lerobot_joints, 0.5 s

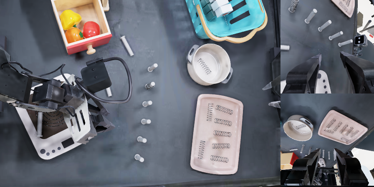R joints 15 -42 50 2 53 -2, -71 -239 175, -14 45 -88, -96 -29 0, 32. L joints -21 -14 64 -18 -13 -30, -118 139 98, -22 -75 -62, -80 -22 55, 34. Camera -120 202 715, 10 -22 -97, -3 -97 22
{"right_j1.pos": 14.8, "right_j2.pos": -42.1, "right_j3.pos": 50.2, "right_j4.pos": 1.9, "right_j5.pos": 52.5, "right_j6.pos": -2.4, "right_grip.pos": 53, "left_j1.pos": -20.8, "left_j2.pos": -13.7, "left_j3.pos": 64.1, "left_j4.pos": -18.1, "left_j5.pos": -13.2, "left_j6.pos": -30.4, "left_grip.pos": 57}

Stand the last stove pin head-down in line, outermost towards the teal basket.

{"right_j1.pos": 14.8, "right_j2.pos": -42.1, "right_j3.pos": 50.2, "right_j4.pos": 1.9, "right_j5.pos": 52.5, "right_j6.pos": -2.4, "right_grip.pos": 53, "left_j1.pos": -17.5, "left_j2.pos": -22.8, "left_j3.pos": 63.5, "left_j4.pos": -27.9, "left_j5.pos": 8.6, "left_j6.pos": -37.5, "left_grip.pos": 57}
